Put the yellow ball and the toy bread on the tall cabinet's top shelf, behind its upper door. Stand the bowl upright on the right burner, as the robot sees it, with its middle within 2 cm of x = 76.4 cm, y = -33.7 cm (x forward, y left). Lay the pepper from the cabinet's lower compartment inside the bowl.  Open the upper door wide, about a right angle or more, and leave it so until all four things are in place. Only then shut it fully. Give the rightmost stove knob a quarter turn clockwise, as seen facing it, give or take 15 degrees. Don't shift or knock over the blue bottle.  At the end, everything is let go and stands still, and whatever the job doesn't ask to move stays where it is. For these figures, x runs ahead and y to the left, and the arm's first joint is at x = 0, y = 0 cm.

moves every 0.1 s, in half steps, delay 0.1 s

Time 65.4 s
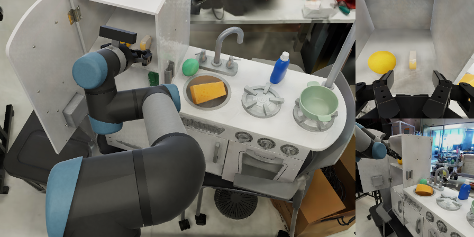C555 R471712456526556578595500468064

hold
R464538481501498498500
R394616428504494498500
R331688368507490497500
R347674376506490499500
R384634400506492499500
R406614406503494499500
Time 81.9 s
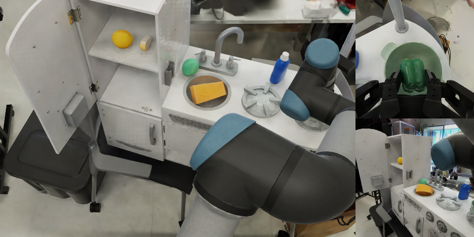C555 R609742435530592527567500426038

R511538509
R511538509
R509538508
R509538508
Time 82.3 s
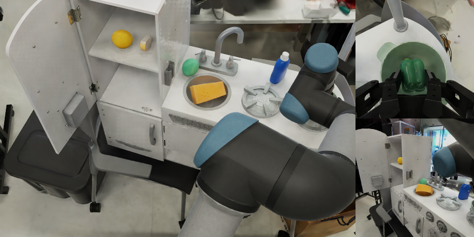C555 R610746436530592527567500426038

R508528505
R507520504
R503510502503502499514
R503508499500502500513
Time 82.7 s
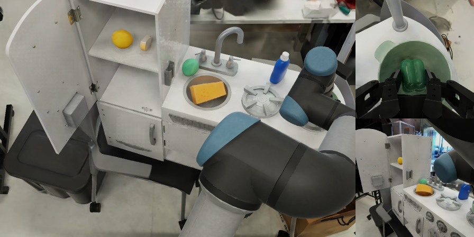C555 R612749438530591527567500426038

R496498495500502500513
R492488490499502502513
R489478488499500502512
R485466486
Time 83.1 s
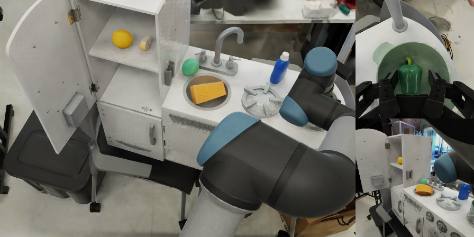C555 R612749437530591527567500425051

R485458486
R484454485
R484452485
R483450486
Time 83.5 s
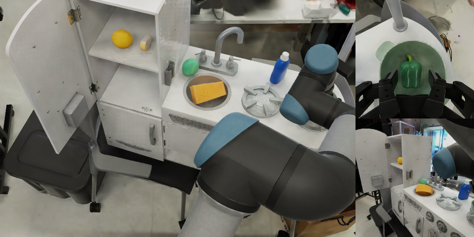C555 R610746436530592527567500425052

R483450486500500500476
R483450486501500498476
R483450486501500498476
R483450486
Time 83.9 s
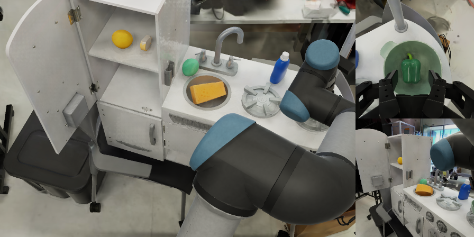C555 R609740434530592527567500425046

R485460490500500500488
R488470492
R492480495
R492488497
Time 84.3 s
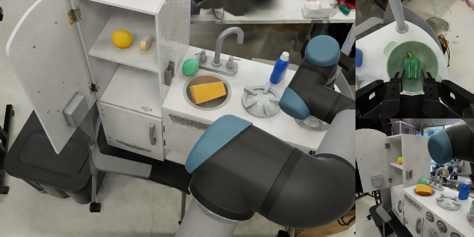C555 R608736433530591527567500425028

R494490498
R494492498
R496496499
hold
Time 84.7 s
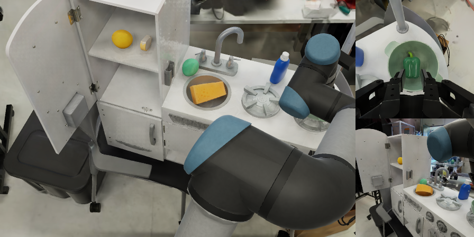C555 R607735433530591527567500425028

hold
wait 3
R489502502
R449500512498502499500
R388498522494502498500
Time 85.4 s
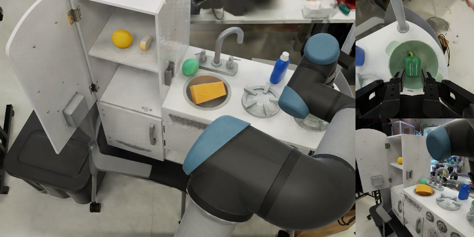C555 R606735433530592527567500425028

R312492532491504499500
R234486534488506497500
R271486525491504496500
R221480514488504492500
